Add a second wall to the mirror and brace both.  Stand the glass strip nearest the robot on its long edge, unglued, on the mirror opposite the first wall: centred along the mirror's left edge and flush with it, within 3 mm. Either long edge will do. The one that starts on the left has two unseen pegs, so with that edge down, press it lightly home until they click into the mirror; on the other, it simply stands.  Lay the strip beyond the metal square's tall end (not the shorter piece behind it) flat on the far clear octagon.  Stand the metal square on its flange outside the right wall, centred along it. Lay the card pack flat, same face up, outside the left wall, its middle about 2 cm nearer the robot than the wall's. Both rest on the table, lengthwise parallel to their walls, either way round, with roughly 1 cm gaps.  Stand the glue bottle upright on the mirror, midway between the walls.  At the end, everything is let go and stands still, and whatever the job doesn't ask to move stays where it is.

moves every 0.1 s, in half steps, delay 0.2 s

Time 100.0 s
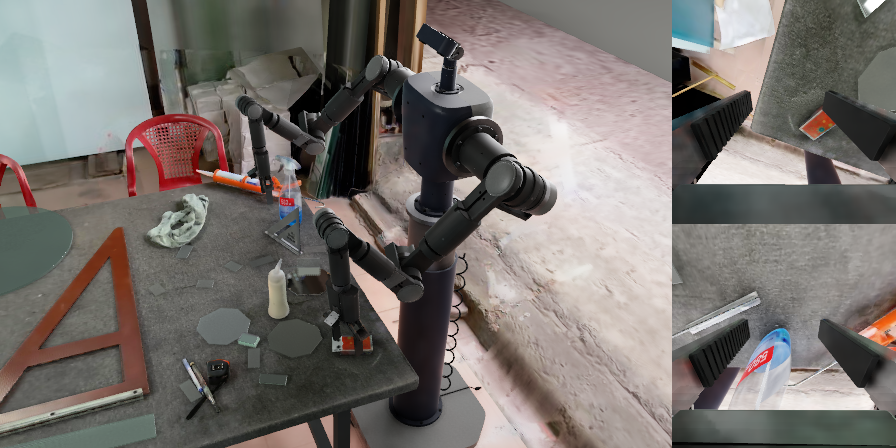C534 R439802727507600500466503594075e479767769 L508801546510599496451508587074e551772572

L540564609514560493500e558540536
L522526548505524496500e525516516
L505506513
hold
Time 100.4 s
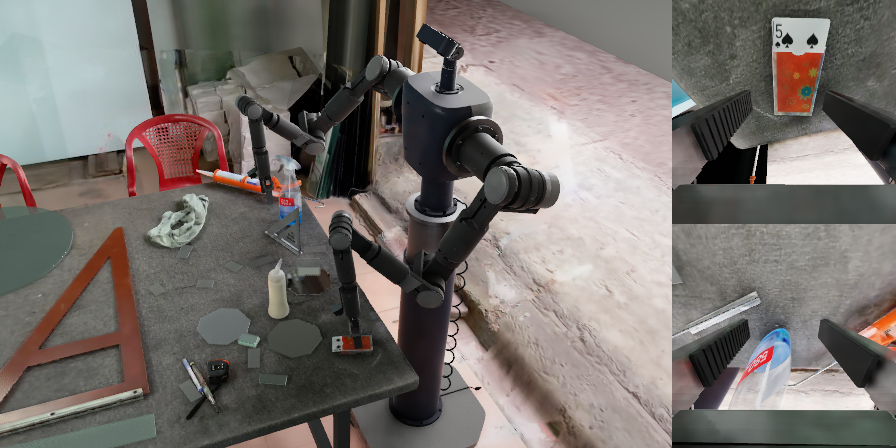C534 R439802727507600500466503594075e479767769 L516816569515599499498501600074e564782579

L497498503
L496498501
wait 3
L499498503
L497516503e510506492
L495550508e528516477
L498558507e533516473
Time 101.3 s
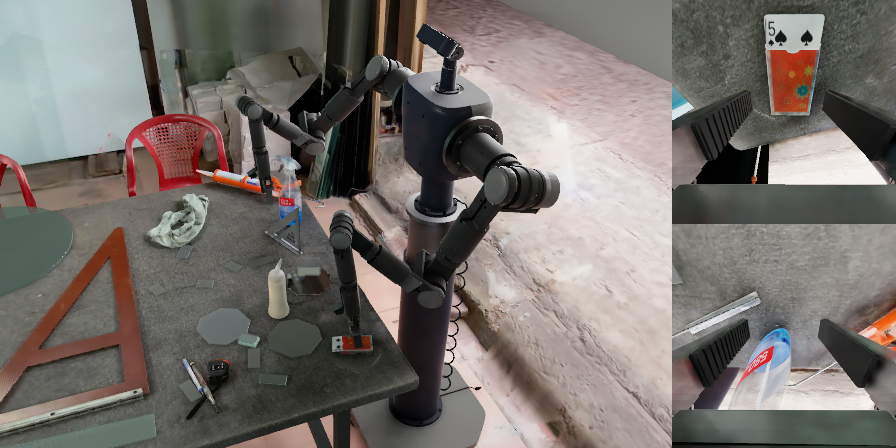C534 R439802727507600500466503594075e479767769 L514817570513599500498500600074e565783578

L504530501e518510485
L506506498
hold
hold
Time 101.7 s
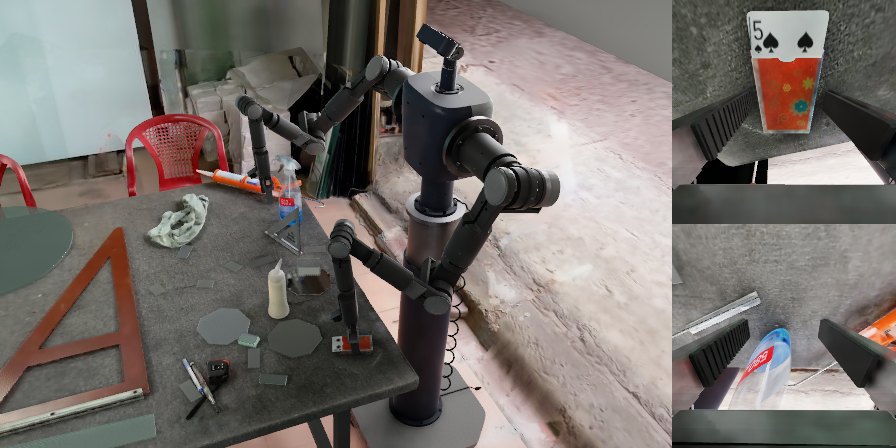C534 R439802727507600500466503594075e479767769 L514824571514599499498501600074e569785575

hold
L500500500500500500475
L498500501500500500475
L498500501502500499483
L500500500501500502491
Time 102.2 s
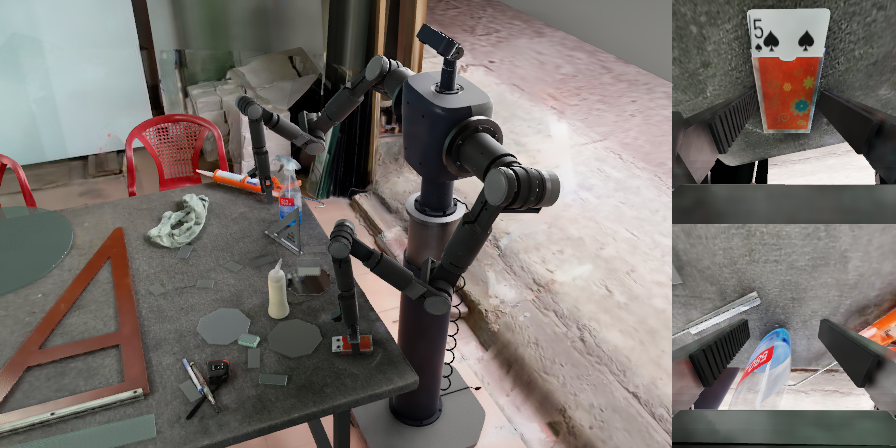C534 R439802727507600500466503594075e479767769 L514824571514599499498501600058e569785575

L500500500501500502491
L501500502500500500491
L491472516
L480444533
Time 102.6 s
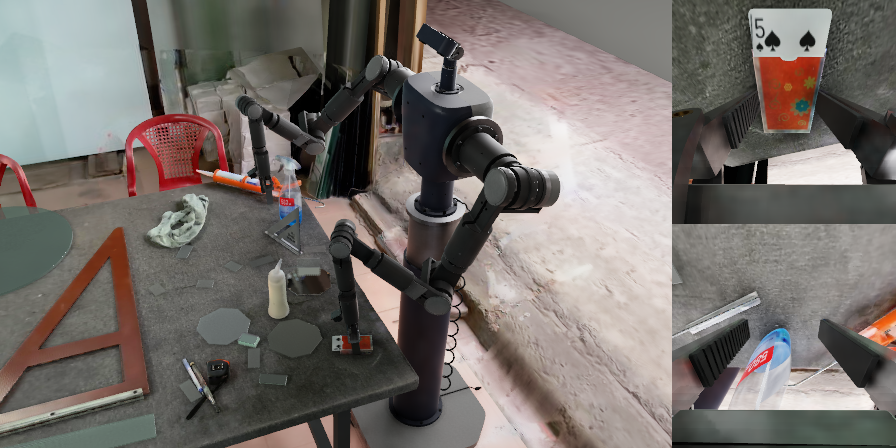C534 R439802727507600500466503594075e479767769 L514824571514599500499500600058e568784576

L468438548
L463440556e445466512
L476464534e465478498
L491488503
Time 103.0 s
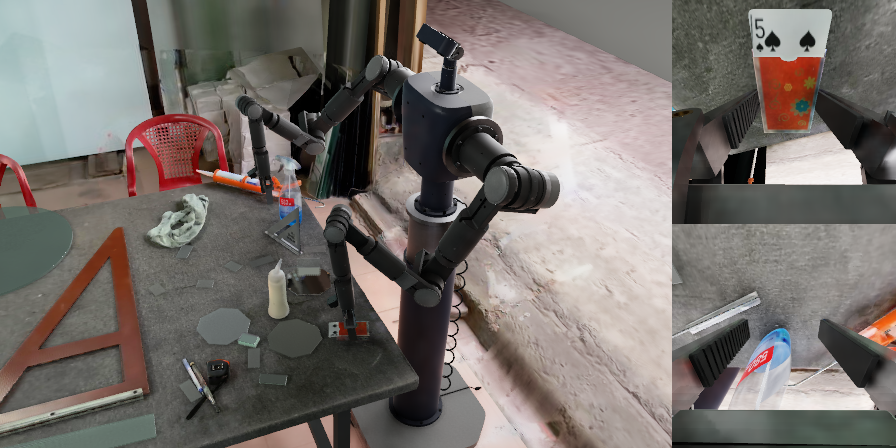C534 R439802727507600500466503594075e479767769 L510813580514599501497500600058e561781579

hold
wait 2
L481502518e489494500
L439508560501506504490e468478495
L407518608500510506490e446462492
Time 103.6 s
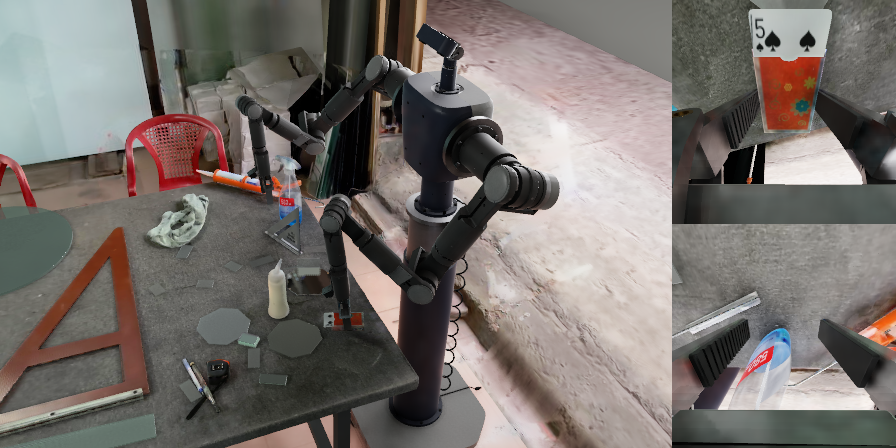C534 R439802727507600500466503594075e479767769 L508812582514599500498500600058e556777579

L411530635499506503490e433448490
L433538631499498496490e433442490
L460538600496494495490e440444494
L482526551494494496490e464464496
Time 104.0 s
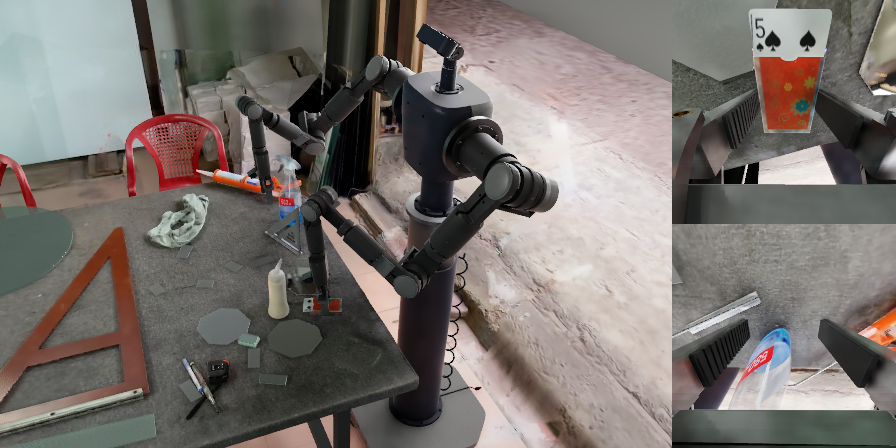C534 R439802727507600500466503594075e479767769 L490819609513599502500498600058e547770577

L493510515e485484499
hold
hold
hold
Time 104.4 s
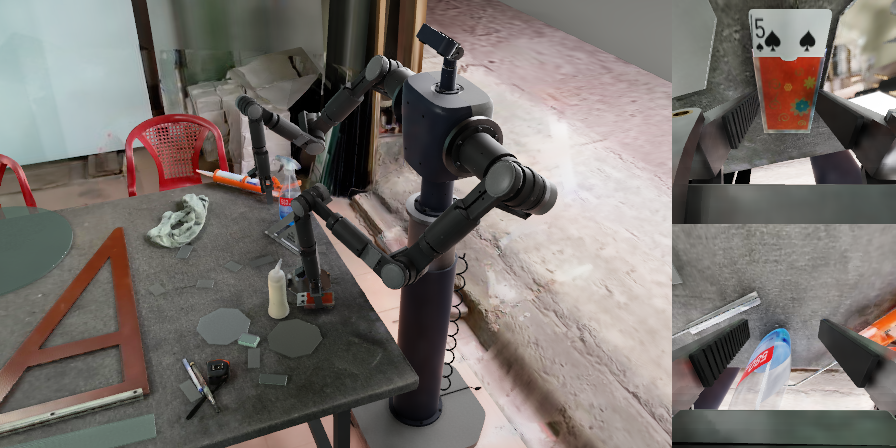C534 R439802727507600500466503594075e479767769 L487822616514599500497501600059e540764577

hold
L498502501
L498504501
L499504503
Le491488476
L498504501e490486472
L495504493
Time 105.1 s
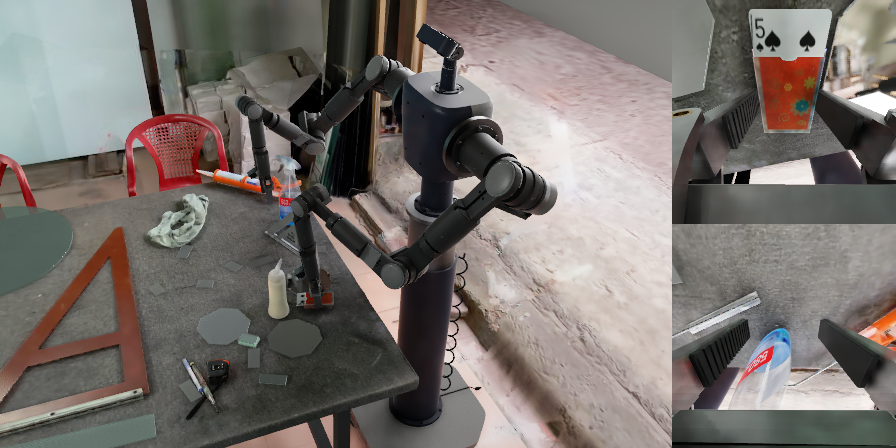C534 R439802727507600500466503594075e479767769 L487823618515599501497499600059e540764576

hold
L500502500
L500504500
L500504500e497494486
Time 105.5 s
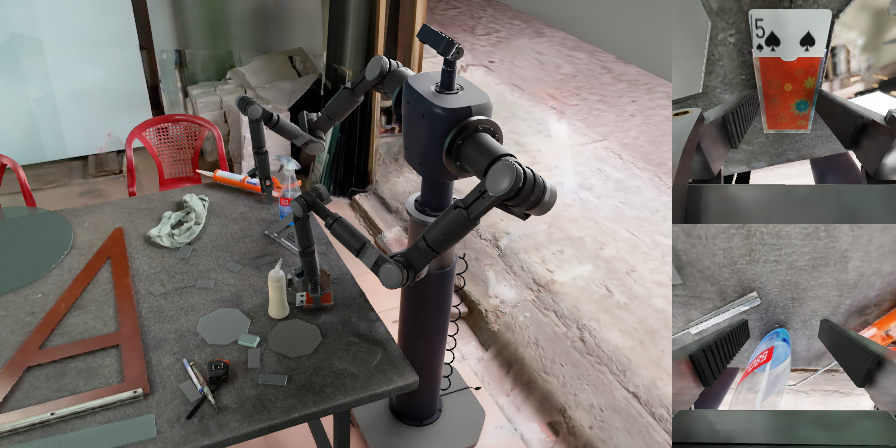C534 R439802727507600500466503594075e479767769 L487823617514599500498500600059e539762574

L502504499e496494484
L500504494
L499504498
L500504500
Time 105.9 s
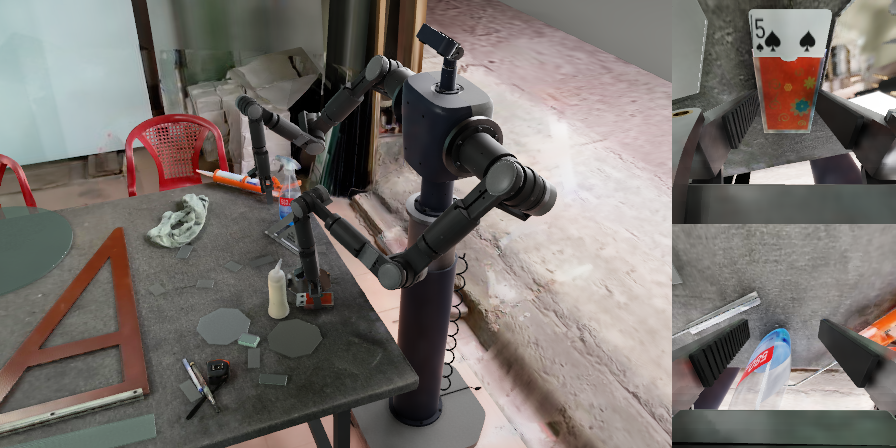C534 R439802727507600500466503594075e479767769 L487824617514599500498500600059e538761572

hold
L500504500
L500504500
L500500500
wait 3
L500502500500500500514
L500502500500500500512
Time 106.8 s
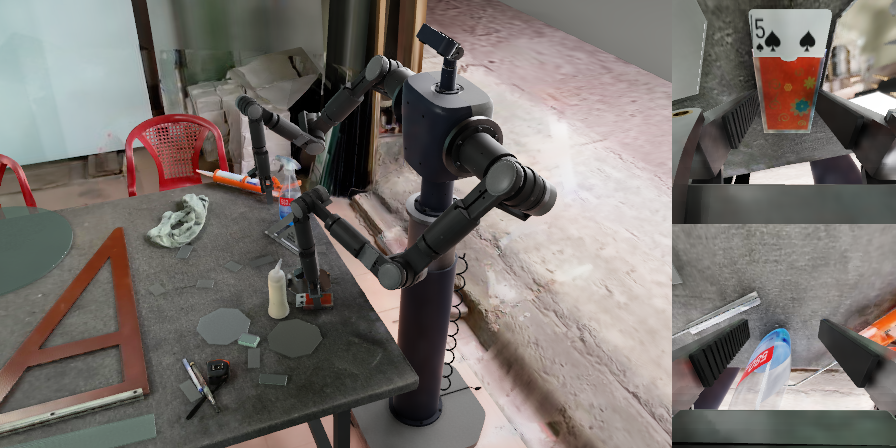C534 R439802727507600500466503594075e479767769 L487824617514599500497500600059e538761572

L500500500500500500509
hold
hold
hold
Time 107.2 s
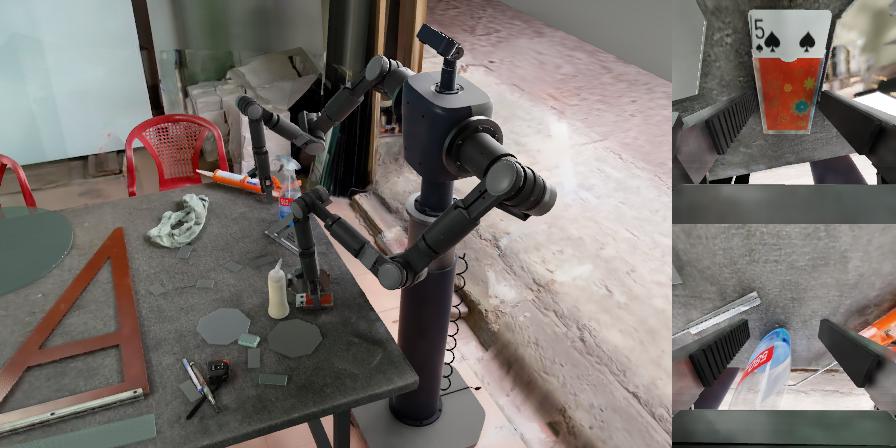C534 R439802727507600500466503594075e479767769 L486824617514599500497500600068e538761572

hold
L497458499500500506491
L496416499500500511491
L490410502501500519475
L485418501500500523482
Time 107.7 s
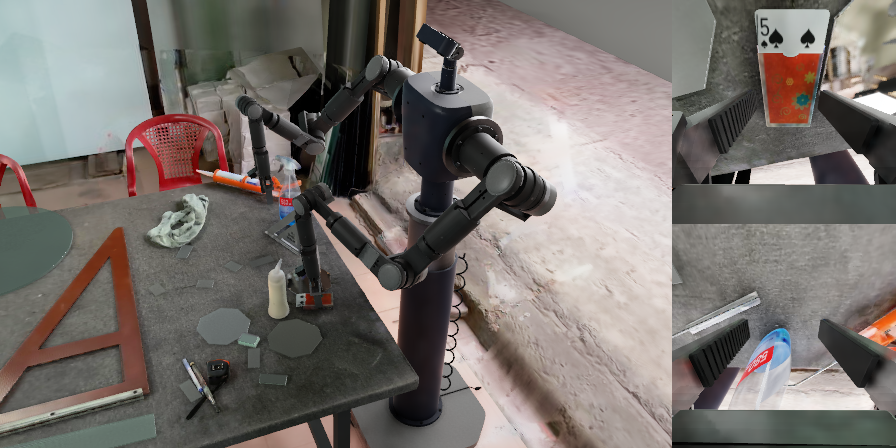C534 R439802727507600500466503594075e479767769 L487817616511599499497501600059e538761571

L488420502500502523471
L487420500501502525483
L492456501501502515490e495490485
L498490501e496492489
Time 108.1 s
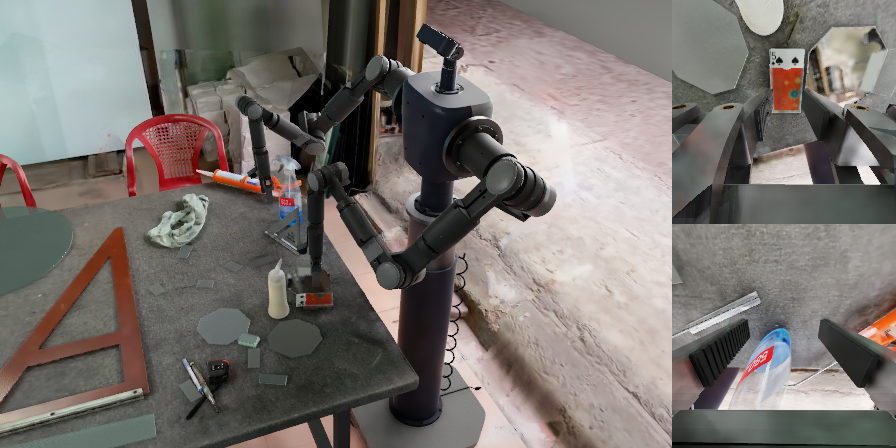C534 R439802727507600500466503594075e479767769 L484799617493600500498500600020e537759570

hold
hold
hold
R499500496e500498500
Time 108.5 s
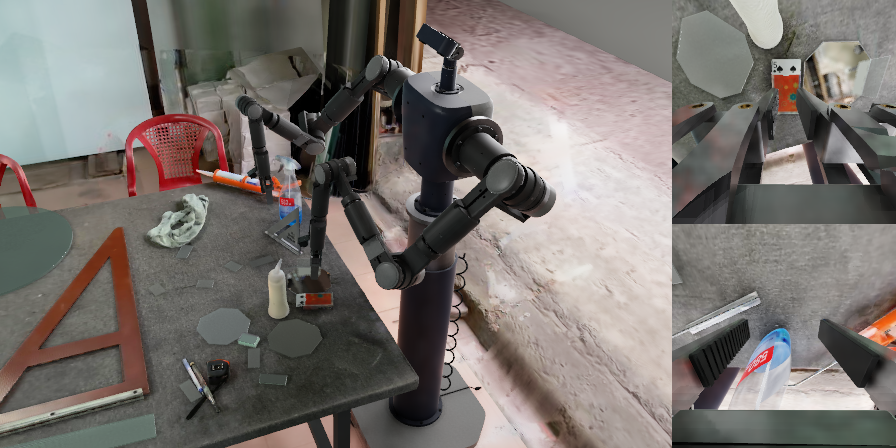C534 R439802727507600500466503594075e479767769 L484797617491600500498500600021e536758568

R493500481499498503500e495496498
R488500462498496507500e491490493
R484498444497494510500e485484488
R482496428497490510500e480478486
R486496414496490512500e475472484
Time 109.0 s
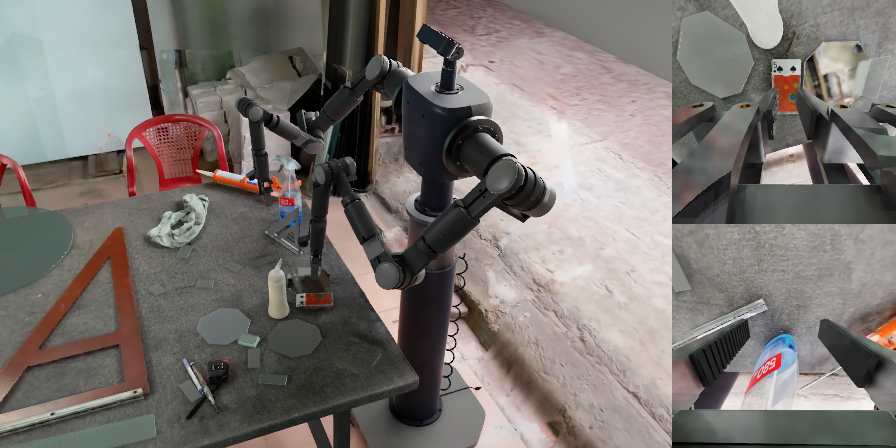C534 R437802722503600499464502593075e478765769 L484797617491600500498500600021e536758568

R489496404495490515500e473468484
R495498398495488515500e470464483
R500500396494488513500e470458481
R507504395494490513500e467454480
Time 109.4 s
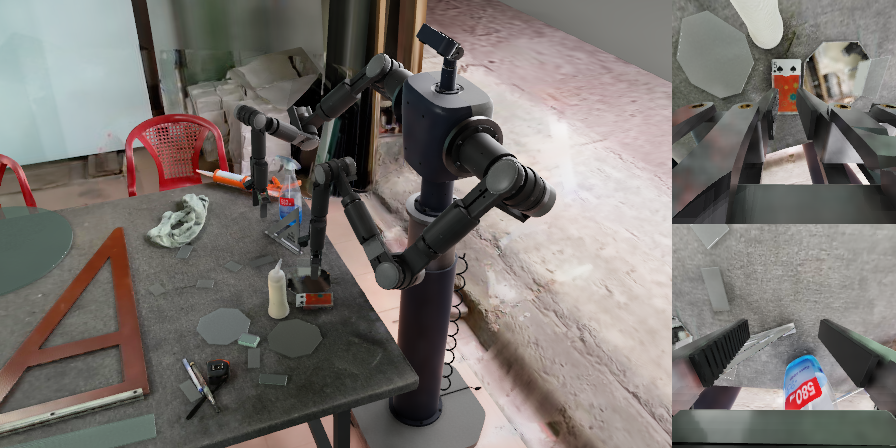C534 R434802699493600494457502590075e472759765 L484797617491600500498500600021e536758568

R516512405496490512500e466450483
R520516414497490510500e467446484
R520522427497494510500e467442486
R521526439497496510500e468440488
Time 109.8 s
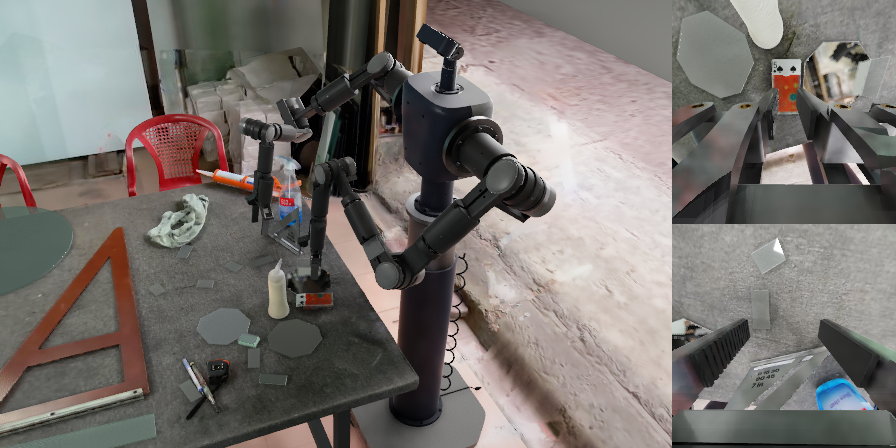C534 R437805678485598489451503587075e466749762 L484797617491600500498500600021e536758568

R518532457498498507500e471438489
R512534474500502506500e473440491
R505534490502502506500e476440492
R499534498502504506500e478442493
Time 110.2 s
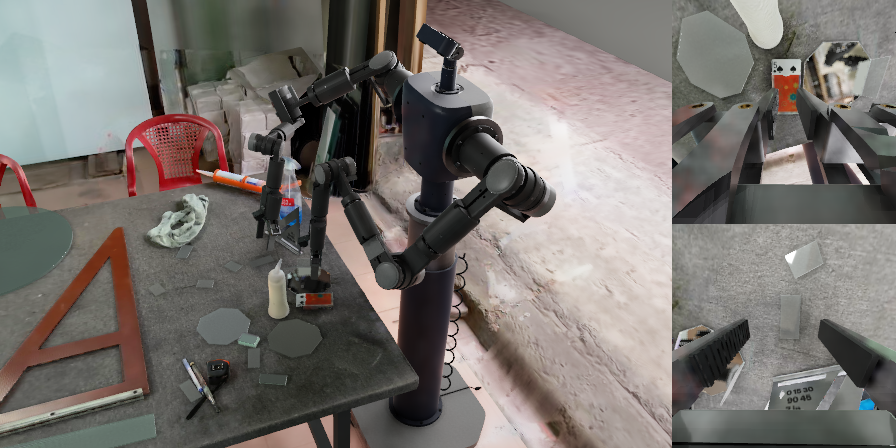C534 R441812667481597486452503587075e460737760 L484797617491600500498500600021e536758568

R490532508502506506500e482444496
R486528514502506506500e484448497
R483524519502506506500e487456498
R485518518501504504500e491464499
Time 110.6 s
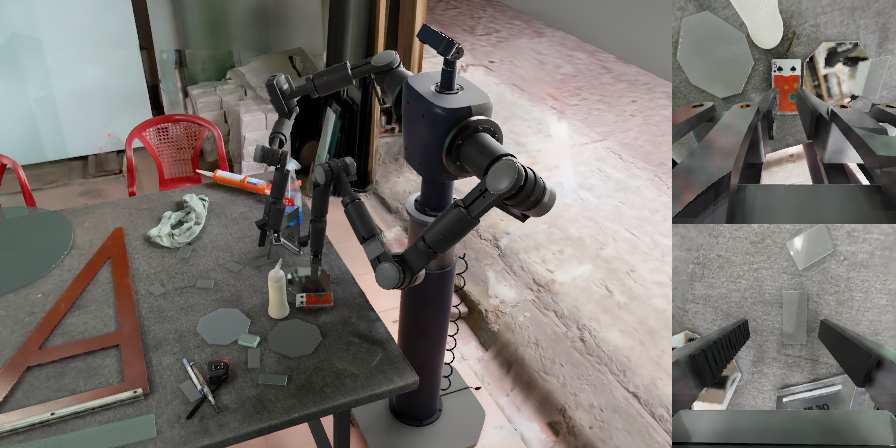C534 R440819668477596487456501590075e456726759 L484797617491600500498500600021e536758568

R486512516501504504500e494474500
R491506510e497484499
R497502503e499494498
hold
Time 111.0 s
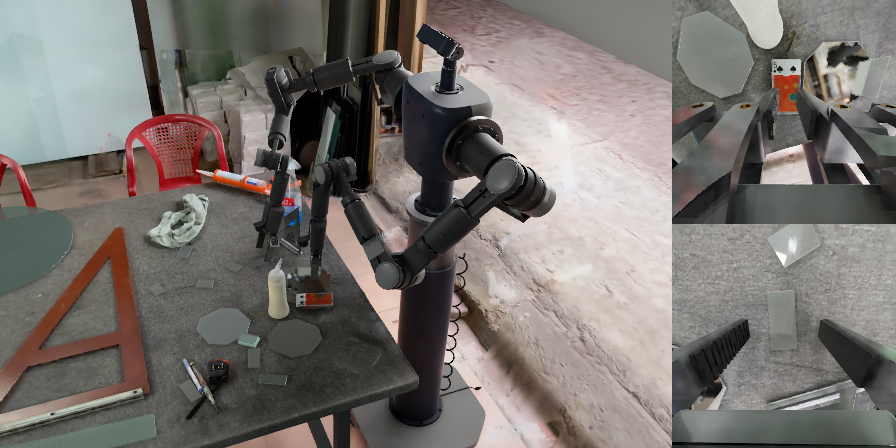C534 R438822670474596488458500591075e454720759 L484797617491600500498500600021e536758568

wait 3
R500502500500500500487
R502504499500498500487
R502504499500496500491
R502504499
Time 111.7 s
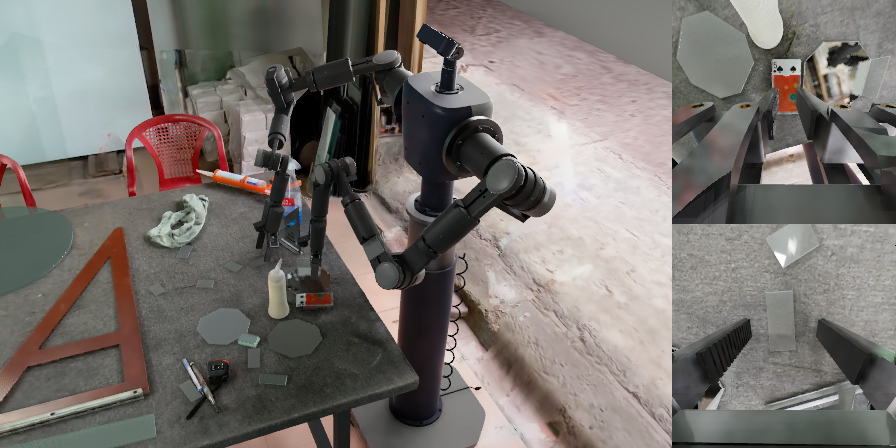C534 R438822670474596488458500591060e454720759 L484797617491600500498500600021e536758568

R502504499
R503504501500496500489
R503506501500496500489
R502506499500498500492
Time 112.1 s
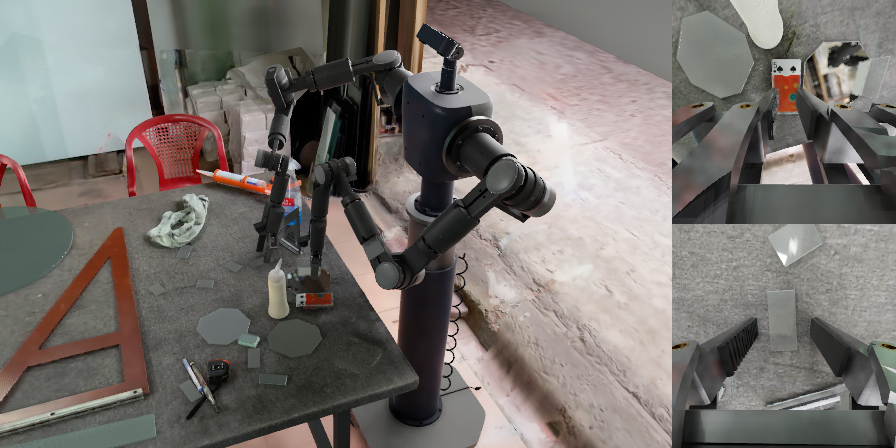C534 R438823670475596487456500590058e454720759 L484797617491600500498500600021e536758568

R504504499500496500500
R502504499
R500504500
R502504499
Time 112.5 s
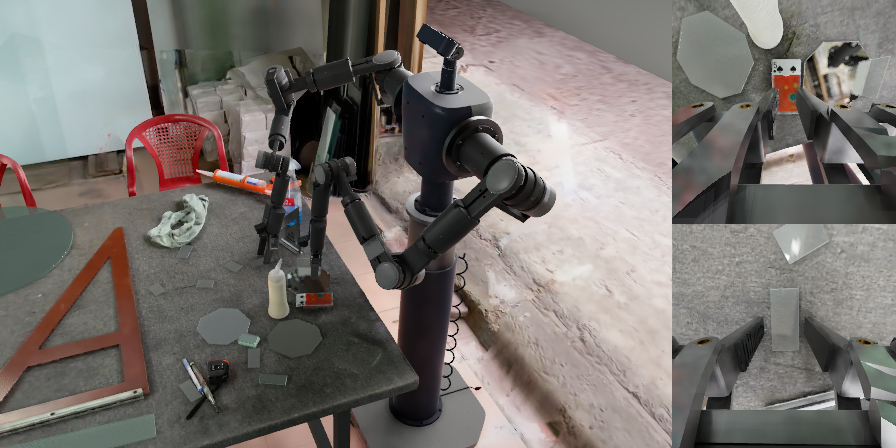C534 R439823669475596487454500589047e454720759 L484797617491600500498500600021e536758568

R503504501
R501504502
R500504500
R500504500
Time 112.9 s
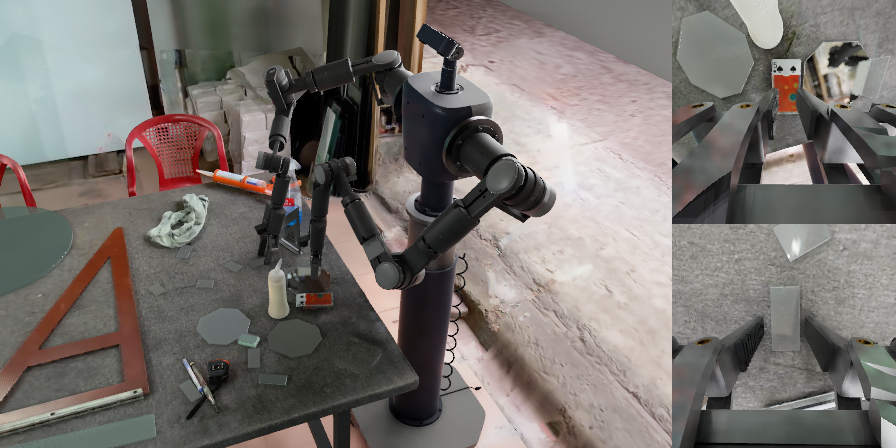C534 R439824670475596487454500589047e455721759 L484797617491600500498500600021e536758568

R500506500
R500504500
R500504500
R500500500
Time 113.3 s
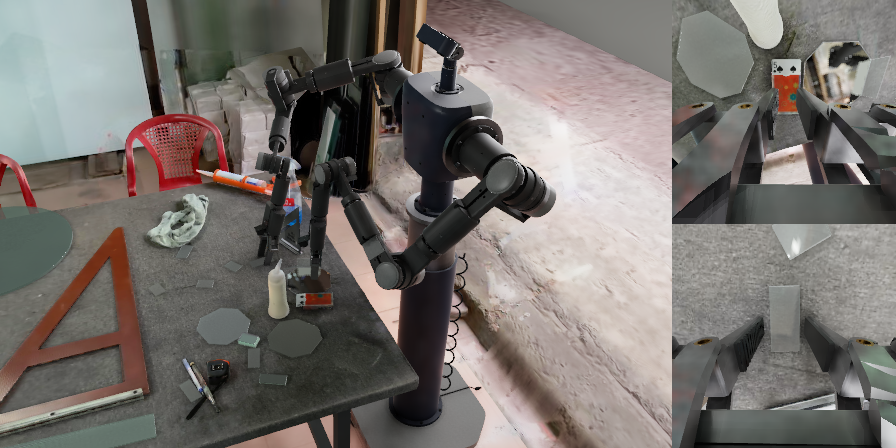C534 R439825670475596487454500589047e455721759 L484797617491600500498500600021e536758568

R500500500
R500500500
R501498502
R501496502
hold
R500498500500500500495
R503498501500500500495
R503498501500500500491
R500500500500500500491
R500500500500500500491
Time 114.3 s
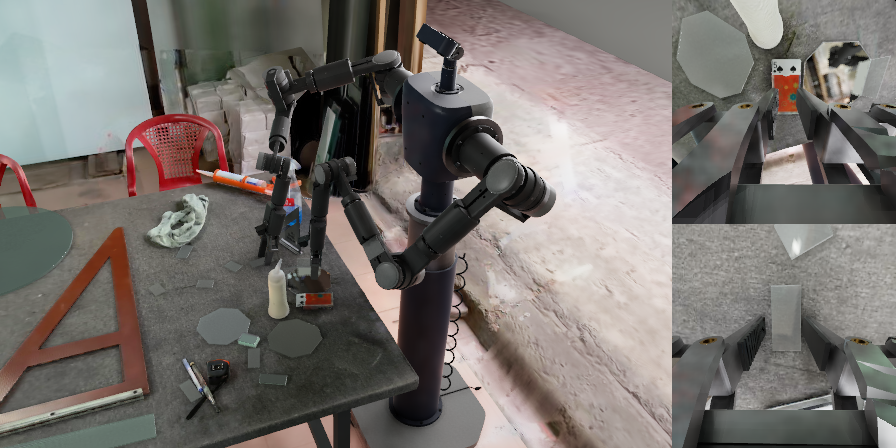C534 R439825669475596486454500589042e455721759 L484797617491600500498500600021e536758568

R500500500500500500491
R499500498500500500491
R500500500500500500491
R500500500500500500495
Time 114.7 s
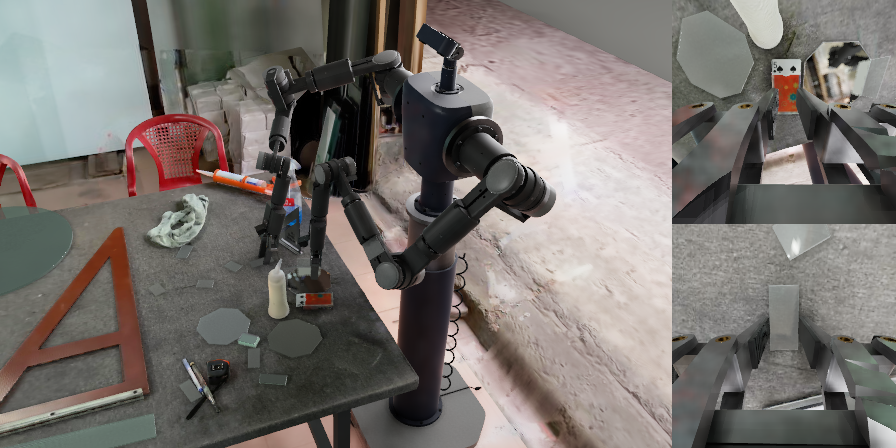C534 R439824670475596487454500589034e455721759 L484797617491600500498500600021e536758568

R500502500500500500495
R485472488500500500495
R469442479500500500505
R452436468
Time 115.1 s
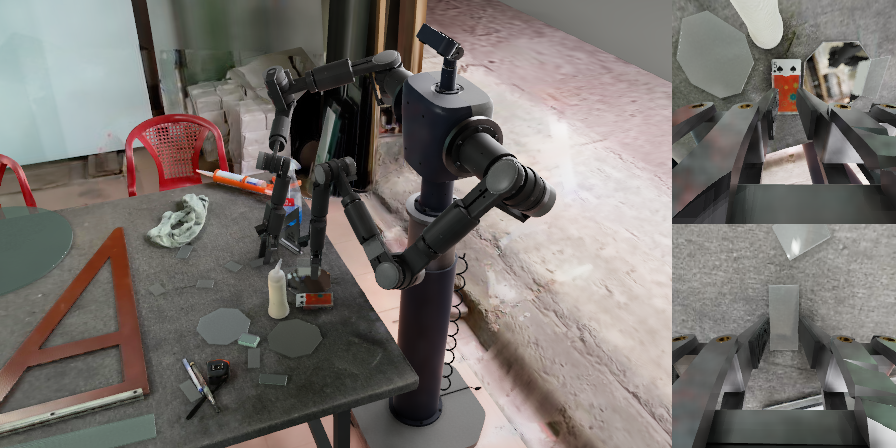C534 R439823670476596487454500589033e454719758 L484797617491600500498500600021e536758568

R447440464
R470466477
R490490491
hold
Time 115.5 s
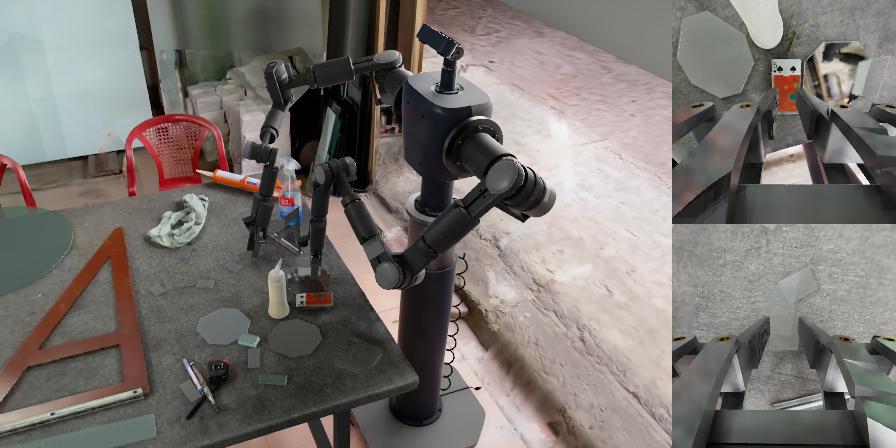C534 R429811663474596486455500589034e454715755 L484797617491600500498500600021e536758568

hold
hold
R496500489498498501500e500502494
R489502457496492501500e504508477
R479504418492484503500e508516452
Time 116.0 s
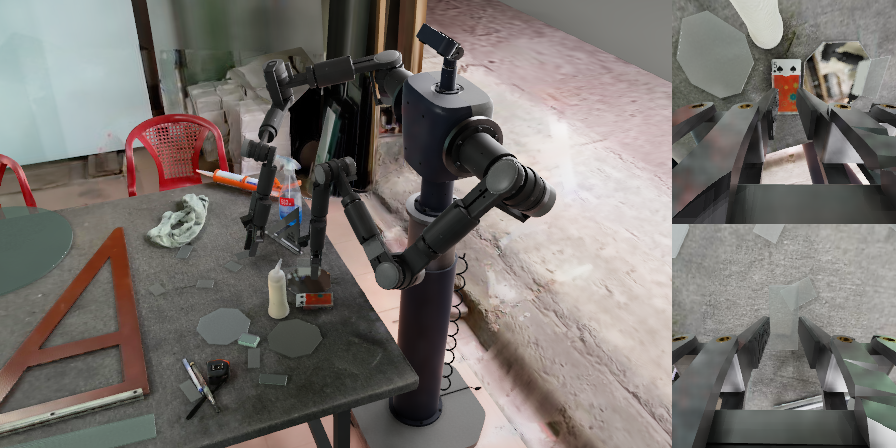C534 R429811663474596486454500589034e454715752 L484797617491600500498500600021e536758568

R476504381487478505500e514524433
R471506362486474507500e521528418
R476510351486472509500e530532406
R482512351487472511500e537532403
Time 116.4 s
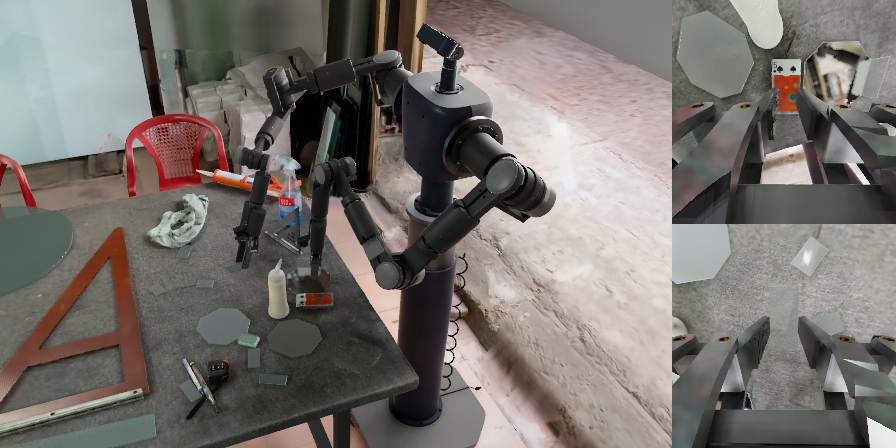C534 R424812644474594477442504581034e456718743 L484797617491600500498500600021e536758568

R492516360488472513500e544530403
R495520376490474512500e546526411
R506522398493478511500e549524418
R507522421495484510500e544518433
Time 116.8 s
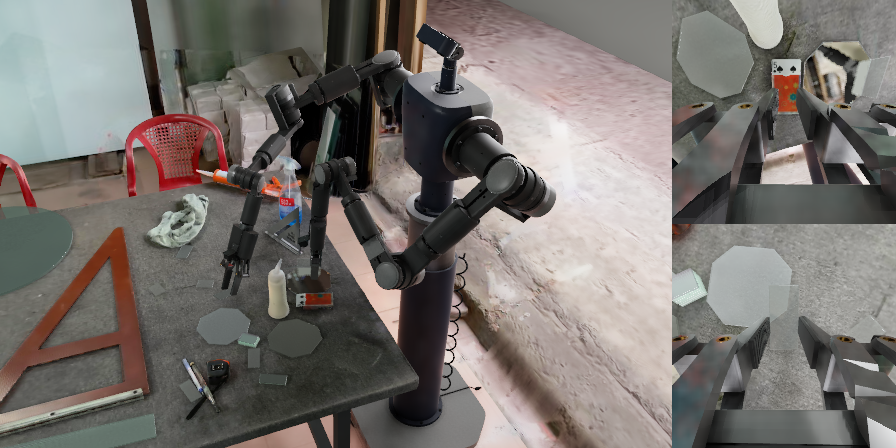C534 R418815611471587461423503563034e464724723 L484797617491600500498500600021e536758568

R513520442498486507500e537512448
R512514468499492503500e523506468
R508506487e510504488
hold
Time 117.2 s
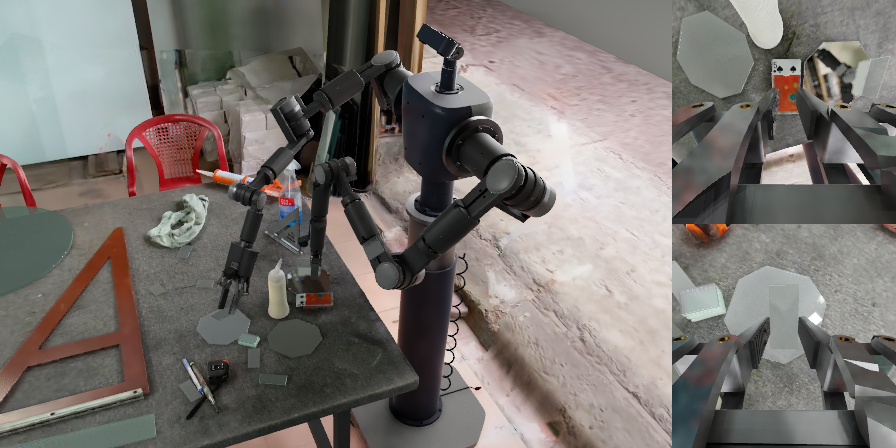C534 R419818598471585456416500555034e471727712 L484797617491600500498500600021e536758568

hold
hold
hold
R500502500
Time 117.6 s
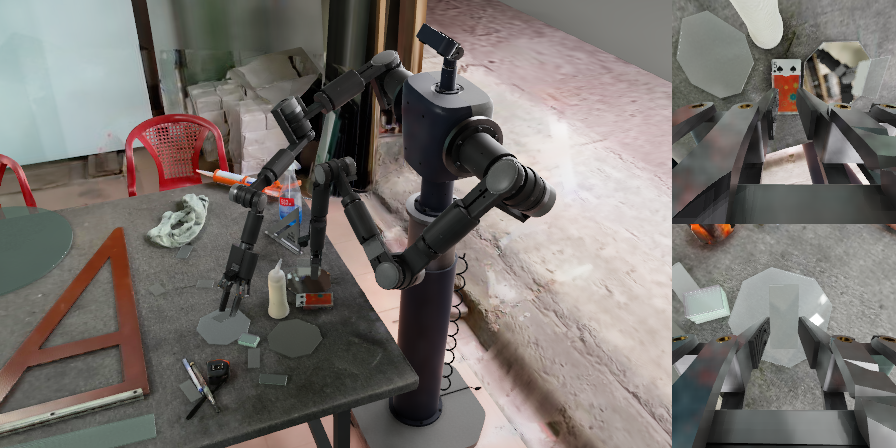C534 R419819598471585455416500555034e472728711 L484797617491600500498500600021e536758568

R500504500
R500504500
R500506500
R500506500
R500504500
R500504500
